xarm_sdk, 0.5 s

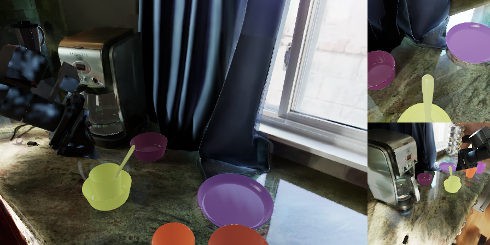R 439 61 169, 75 -32 -59, -41 -91 -3, 47. Camera 233 -391 474, 66 58 -47, 66 -75 0
arm.set_servo_cartesian([439.3, 61.3, 168.6, -176.8, -54.0, -26.9])
arm.set_gripper_position(535)

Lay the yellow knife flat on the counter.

arm.set_servo_cartesian([443.3, 63.7, 154.9, -178.6, -53.5, -26.9])
arm.set_gripper_position(528)
